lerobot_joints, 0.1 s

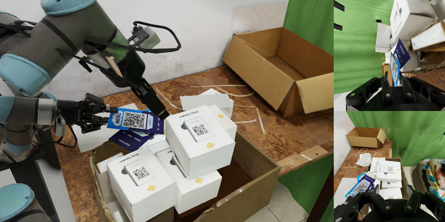R joints -72 -53 -112 -77 81 -165, 372 -285 436, 50 0 -87, 0 -100 1, 87. L joints -128 -92 -156 51 115 -97, 324 -56 265, 94 -20 -26, -26 6 -97, 36. Camera 149 -797 854, 35 71 -61, 90 -44 0
{"right_j1.pos": -72.4, "right_j2.pos": -52.9, "right_j3.pos": -111.8, "right_j4.pos": -76.8, "right_j5.pos": 81.3, "right_j6.pos": -165.1, "right_grip.pos": 100, "left_j1.pos": -127.5, "left_j2.pos": -92.3, "left_j3.pos": -155.7, "left_j4.pos": 51.4, "left_j5.pos": 114.8, "left_j6.pos": -96.7, "left_grip.pos": 41}

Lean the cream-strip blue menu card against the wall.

{"right_j1.pos": -72.4, "right_j2.pos": -52.9, "right_j3.pos": -111.8, "right_j4.pos": -76.8, "right_j5.pos": 81.3, "right_j6.pos": -165.1, "right_grip.pos": 100, "left_j1.pos": -128.1, "left_j2.pos": -89.3, "left_j3.pos": -155.5, "left_j4.pos": 48.5, "left_j5.pos": 115.3, "left_j6.pos": -96.9, "left_grip.pos": 0}
